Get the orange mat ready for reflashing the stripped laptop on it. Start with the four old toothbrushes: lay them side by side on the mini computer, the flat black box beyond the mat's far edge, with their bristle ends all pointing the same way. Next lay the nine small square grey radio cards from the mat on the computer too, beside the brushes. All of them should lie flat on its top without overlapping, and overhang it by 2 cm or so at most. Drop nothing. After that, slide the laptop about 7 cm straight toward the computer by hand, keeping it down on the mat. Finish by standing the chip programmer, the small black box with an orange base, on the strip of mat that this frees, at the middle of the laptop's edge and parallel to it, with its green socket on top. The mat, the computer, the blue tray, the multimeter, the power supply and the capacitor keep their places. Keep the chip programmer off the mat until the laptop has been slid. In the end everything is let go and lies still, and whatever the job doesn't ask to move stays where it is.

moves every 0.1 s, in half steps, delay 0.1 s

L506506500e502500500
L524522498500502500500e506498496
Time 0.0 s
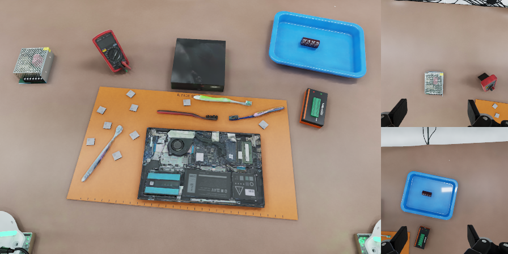C564 R634546403502598519600498498088e632512275 L370569412502600509600498506087e369514286

L550546496498506500500e512496492
L584574489498510502500e518494488
L614604479498512502500e524492480
L638628463498514504500e528490472
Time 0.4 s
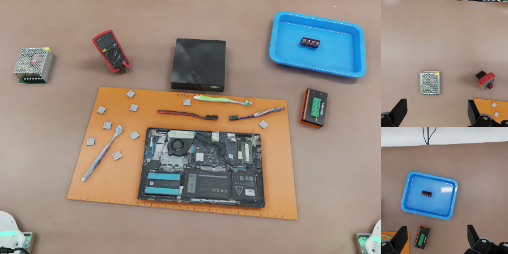C564 R634546403502598519600498498088e632512275 L377576411502600508600498502087e370514286

L652648439498516504500e530486464
L657662409498518506500e530484454
L655670377500520506500e528480442
L647674345500522508500e521476432
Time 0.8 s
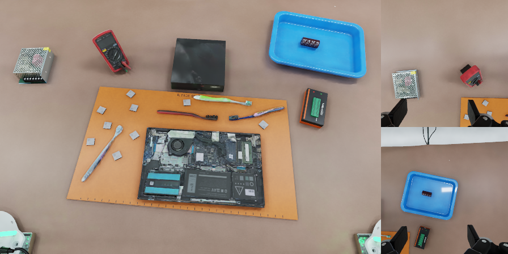C564 R634546403502598519600498498088e632512275 L403600405503600505600498492087e376514285

L633672315502524506500e515474426
L616668289502526506500e507474422
L565608339502518504500e495478434
L549600330502518502500e490480436
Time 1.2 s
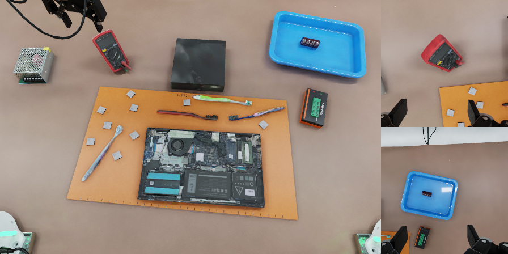C564 R634546403502598519600498498088e632512275 L427629381500600503598500479087e381513279

L535598320502520502500e486480436
L532610290502524502500e485480434
L526614268502526502500e483482434
L508604268502524500500e480482438
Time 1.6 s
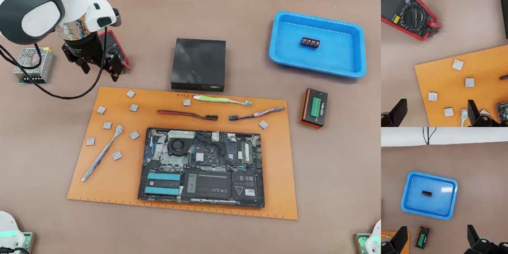C564 R634546403502598519600498498088e632512275 L437651350499600500594501467087e382511273

L488584286502522500500e476484440
L473562312502520498500e470484446
L467540346502516498500e466486452
L467522382502512496500e464488458
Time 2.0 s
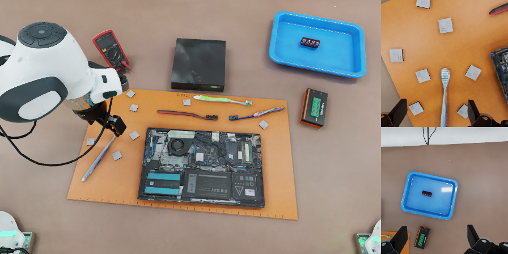C564 R634546403502598519600498498088e632512275 L436666320498600499590501456087e383510269

L475506420502508496500e464488466
L484492456502504496500e466490472
L492484480
L498480492
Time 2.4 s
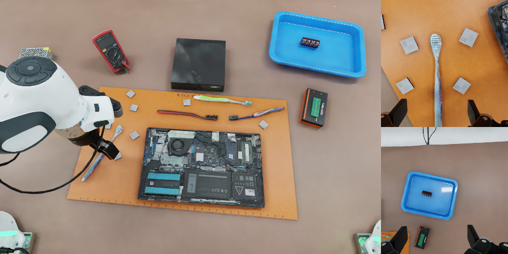C564 R634546403502598519600498498088e632512275 L433669311498600498588501453087e382510267

L500482494
L498482492
L498484492
L498488492
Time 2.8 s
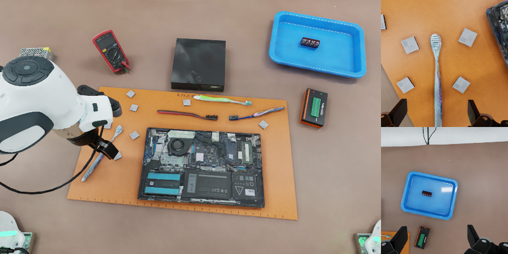C564 R634546403502598519600498498088e632512275 L433668311499600499588500453087e381509266

L498492496
hold
hold
L500504502
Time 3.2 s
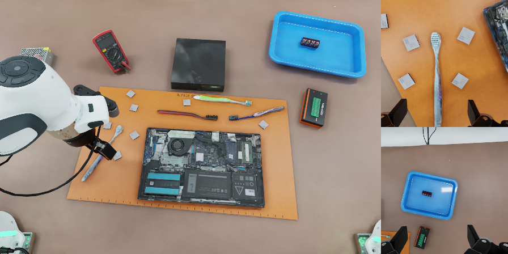C564 R634546403502598519600498498088e632512275 L433666310501600500588499453087e378509264

L500506502
L500506502
L500506502
L500506502
L500504502
L500504502
L500504502
L500504502
L500504502
L502504502
L502504502
L502502504
L504502504
L504500504
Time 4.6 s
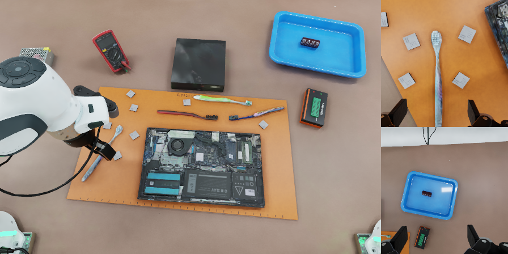C564 R634546403502598519600498498088e632512275 L432667310500600499588500453087e379509264

hold
hold
hold
L500506500500500500460
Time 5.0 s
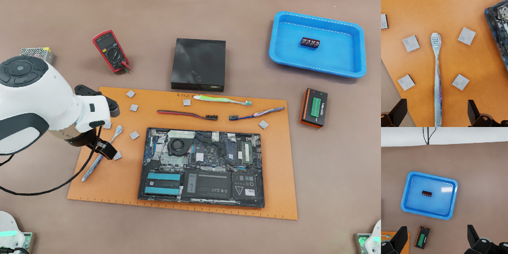C564 R634546403502598519600498498088e632512275 L433667310500600500588500453087e379509265

L500512500500500500460
L500514500500500500460
L500518500502500500467
L502520502502500498484
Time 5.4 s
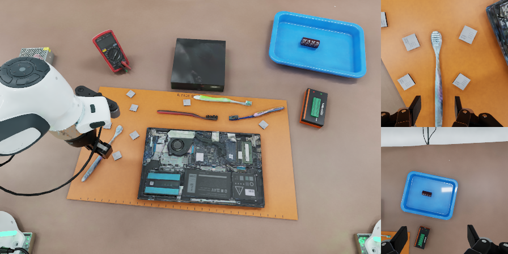C564 R634546403502598519600498498088e632512275 L432668310499600499588500453050e380509265

L504520502502500498489
L504520502
L504522502
L504520502
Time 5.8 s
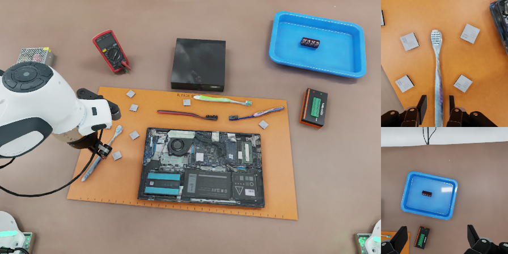C564 R634546403502598519600498498088e632512275 L432671310499600500588501453036e383510267

L504520502
L504520502
L504518502
L504514502
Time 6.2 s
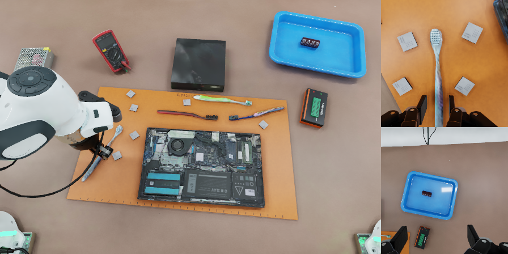C564 R634546403502598519600498498088e632512275 L432673310499600500588501453036e386511269

L504512502
L506510502
L506508500
L506508500
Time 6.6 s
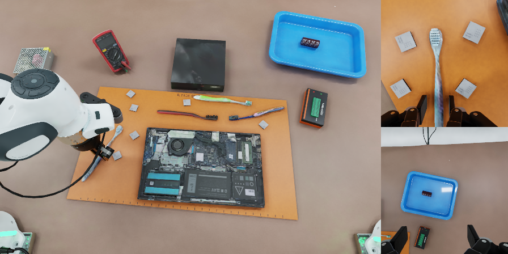C564 R634546403502598519600498498088e632512275 L432675310498600500588501453036e388512271

L504508500
L504508500
L504508500
L500500500500500500500
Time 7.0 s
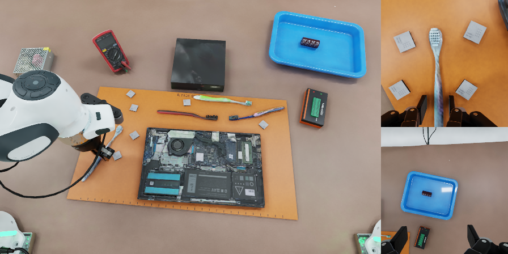C564 R634546403502598519600498498088e632512275 L432676310498600500588501453036e389512271

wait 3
R486510506500496500500e498502504
R448538520498486500500e492506516
R386582539496468500500e480512532
R312636553494448498500e464520550
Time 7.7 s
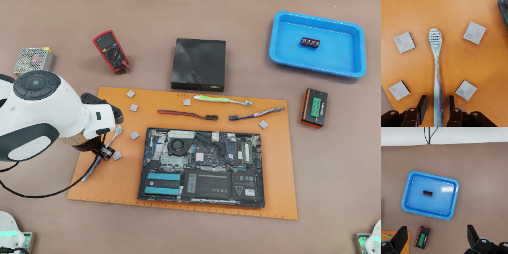C564 R631548404501598519600498501088e632512276 L432676310498600500588501453036e389512271

R342616543494458500500e468518542
R300650536492448498500e454524550
R256682516492434498500e436532554
R310640505494446500500e450524536
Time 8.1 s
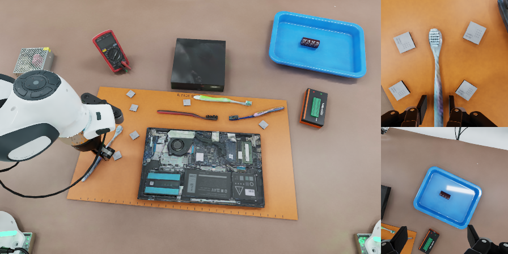C564 R602568410499599515597498525088e626515283 L432676310498600500588502453036e389512271

R260680476492436498500e428532539
R228712438492422498500e408542535
R292664444494438498500e428532523
R263698402494432496500e408542517
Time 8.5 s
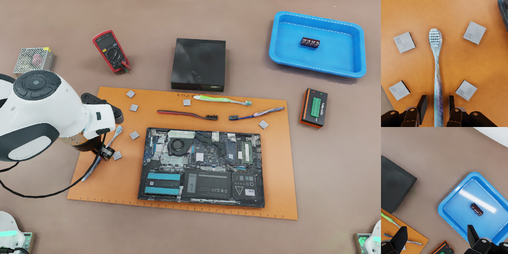C564 R563597406496599509583498556088e615521290 L432676310498600500588502453036e389512271

R355628431496452498500e440528508
R325664389496440496500e420536501
R303694344494428496500e400546489
R347654369496444496500e420536487
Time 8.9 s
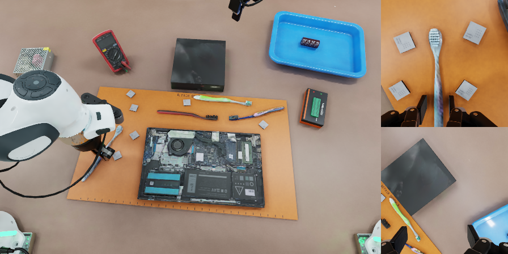C564 R532623391496600505562499579088e602527292 L432676310498600500588502453036e389512271

R345674337496440494500e408544479
R367672329496440494500e410546471
R385666323496438494500e414546463
R411646337498446496500e424540461
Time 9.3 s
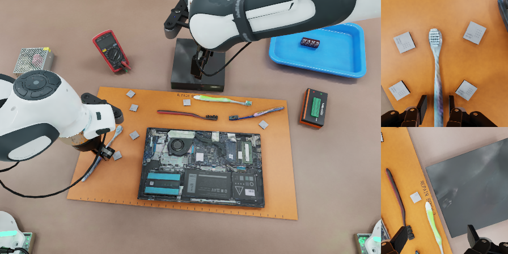C564 R506651364499600501534500594088e588534289 L432676310498600500588502453036e389512271

R447600386498462498500e448528466
R482548446500478500500e476512480
R504510490500490500500
R512490510
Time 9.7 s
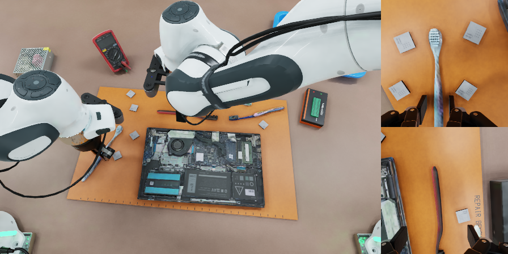C564 R495668345501600500515500599088e578540285 L432676310498600500588502453036e389512271

R512486510
R506486504
R504486500
R504488498
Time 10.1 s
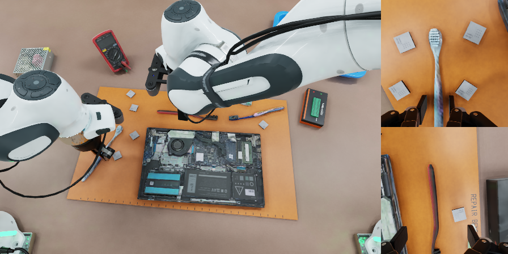C564 R496668347501600500514499599088e578540285 L432676310498600500588502453036e389512271

R504490496
R506496494
R508500494
R508502494
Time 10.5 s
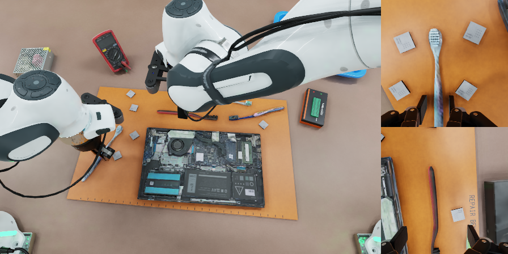C564 R496667347500600500514500599088e579539285 L432676310498600500588502453036e389512271

R504502496
hold
hold
hold
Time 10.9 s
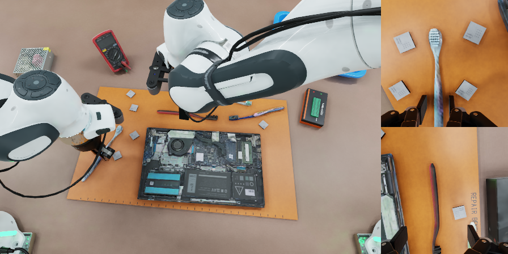C564 R497667346500600500514500599088e579539285 L432676310498600500588502453036e389512271

hold
R498506500500500500460
R498512500500500500460
R496514498500498500460
R496520500500498502464
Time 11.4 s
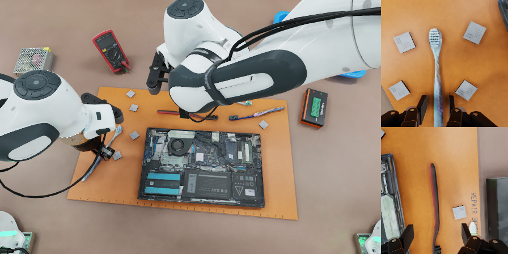C564 R497667346501600500514500599066e579539285 L432676310498600500588502453036e389512271

R492524500500500502478
R492524502500500502489
R490528502
R486530504
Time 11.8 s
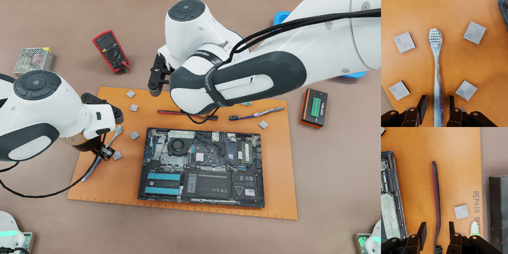C564 R498668345501600499513501599036e579539285 L432676310498600500588502453036e389512271

R486530504
R484532504
R484534504
R484532504
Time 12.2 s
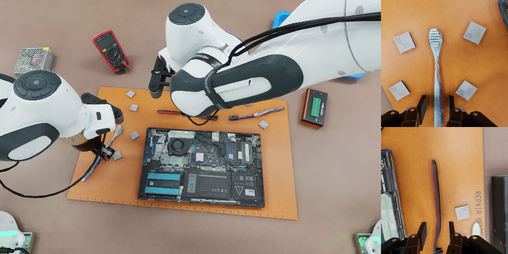C564 R498670345501600499513501599036e578540285 L432676310498600500588502453036e389512271

R484532504
R482534504
R482532506
R482530506
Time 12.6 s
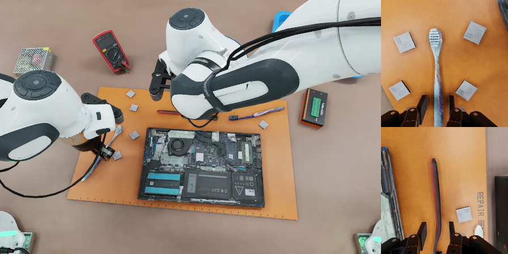C564 R498673345501600499513501599036e578541285 L432676310498600500588502453036e389512271

R482526506
R482524506
R482524506
R482524506
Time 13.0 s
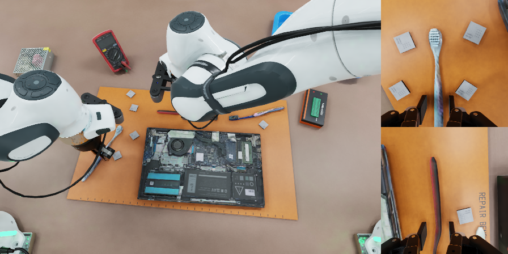C564 R498674345501600499513501599036e577542286 L432676310498600500588502453036e389512271

R482524506
R482526506
R482526506
R480526506
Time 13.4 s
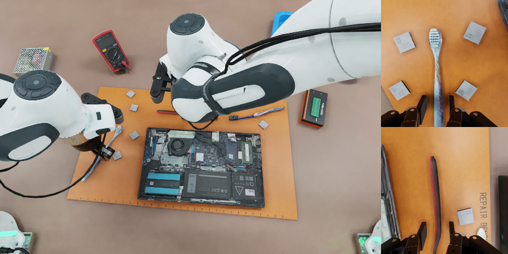C564 R498676345501600499513501599036e577542286 L432676310498600500588502453036e389512271

R480526506
R480526506
R480524506
R500500500500500500500
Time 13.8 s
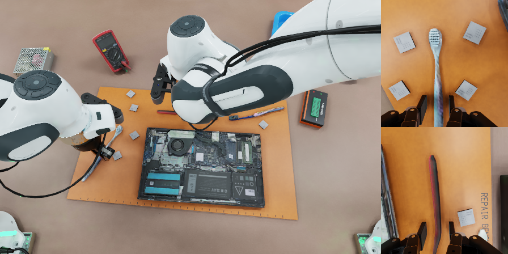C564 R498676345501600499513501599036e576543286 L432676310498600500588502453036e389512271

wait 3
R500498500500500500464
R500496500500500500464
R500496500500500500465
R502498500500500500479
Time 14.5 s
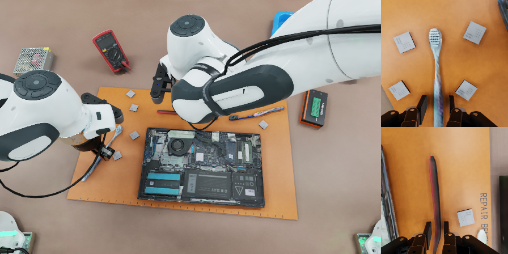C564 R498676345501600499513501599018e577543286 L432676310498600500588502453036e389512271

R502500500500500500487
R502500498500500500487
R502492500500500500487
R500486500
R500458502
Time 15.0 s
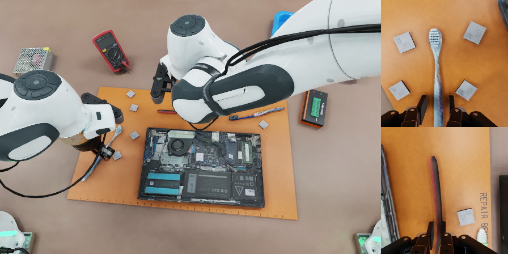C564 R498676345501600499514501599013e577542286 L432676310498600500588502453036e389512271

R502434502
R504412518500484498490
R506400534500468498490
R511420570500440500490
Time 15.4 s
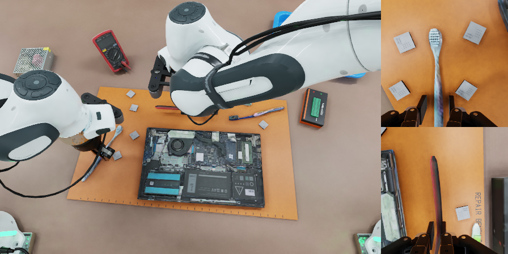C564 R498665346500600499507501600013e580538285 L432676310498600500588502453036e389512271

R511446604502416500490
R509478628502400500490
R505500640502390498490
R497514646502386498490
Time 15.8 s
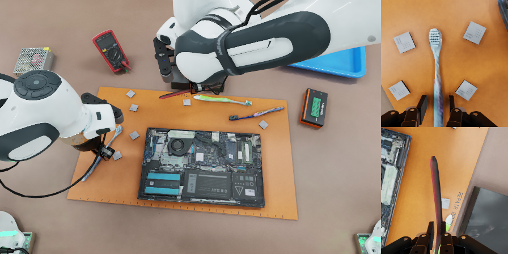C564 R502656360500600499461501592013e584538290 L432676310498600500588502453036e389512271

R489522648502386500490
R483534648502386500490
R483542650502386500490
R485548640502394500490
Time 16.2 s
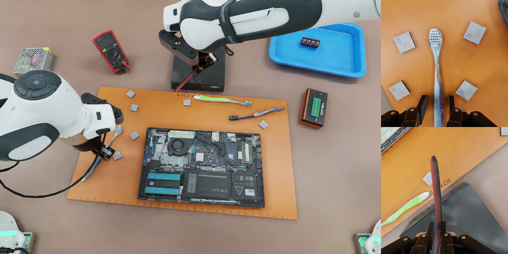C564 R504656376500600499419500559013e586545299 L432676310498600500588502453036e389512271

R485552632502404500490
R485550602502432500490
R485546576502458502490
R486538548502478502490
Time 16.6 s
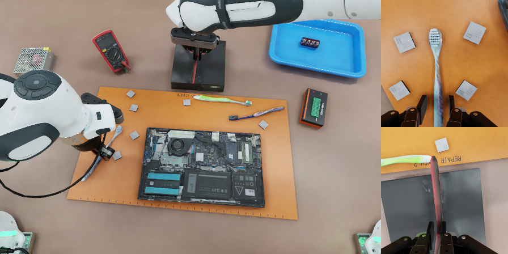C564 R504661392500600499401500515013e585559308 L432676310498600500588502453036e389512271

R488530530502490500490
R492522522
R496518518
R498516518
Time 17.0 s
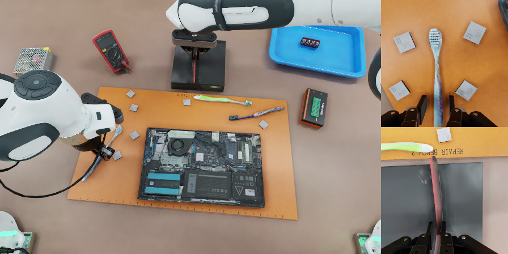C564 R503664394499600500400499509013e584565310 L432676310498600500588502453036e389512271

R500516518
R500516518
R500516518
R500516518
R498514518
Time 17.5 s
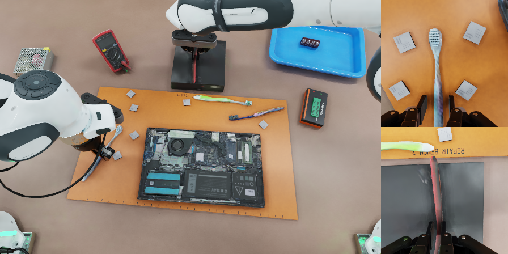C564 R503665394500600500400500508013e584566310 L432676310498600500588502453036e389512271

R496506516
R494498514
R496496508
R498496502
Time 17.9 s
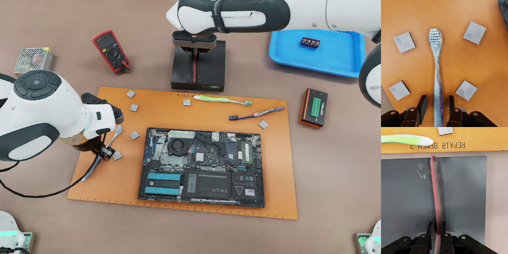C564 R503667397500600500400500508013e584569312 L432676310498600500588502453036e389512271

R498496498
R500496496
R500496496
R500496496
R502496496
R502496498
R502496498
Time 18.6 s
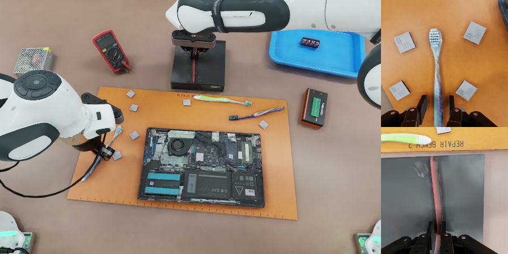C564 R502667397500600500400500508013e584570312 L432676310498600500588502453036e389512271

R502496498
R502496498
R502496498
R502498498
R502498496
R502500496
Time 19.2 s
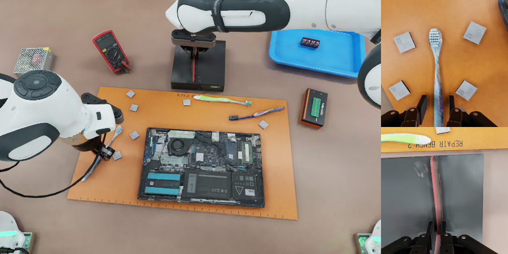C564 R502666397499600500400499509013e584569312 L432676310498600500588502453036e389512271

R502500496
R504502496
R504502498
R504500498
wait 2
